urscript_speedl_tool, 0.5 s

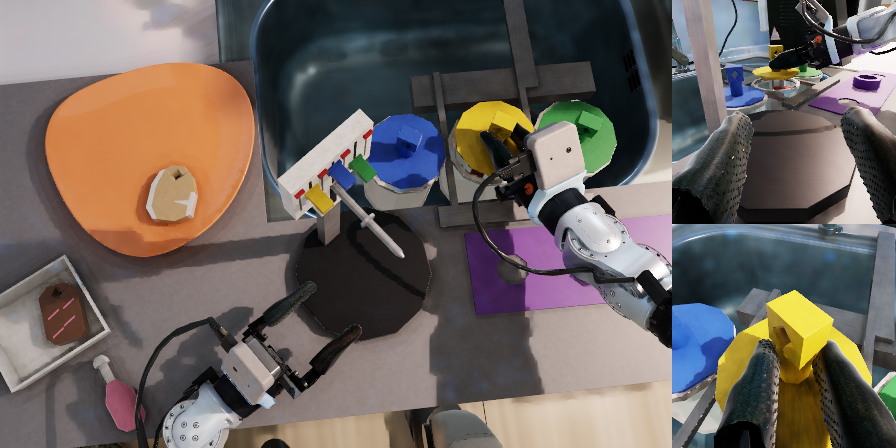R 184 746 299, -42 36 83, 89 1 45, 20. L -11 725 101, 75 -7 66, 66 0 -75, 53. Camera 803, 0 97 26, 100 0 0

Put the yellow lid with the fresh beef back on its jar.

speedl(in_tool([-0.032, -0.002, 0.013, 0.00, 0.00, 0.00]), a=5) # right
rq_move(231) # right
speedl(in_tool([0.000, 0.000, 0.000, 0.00, 0.00, 0.00]), a=5) # left
rq_move(78) # left
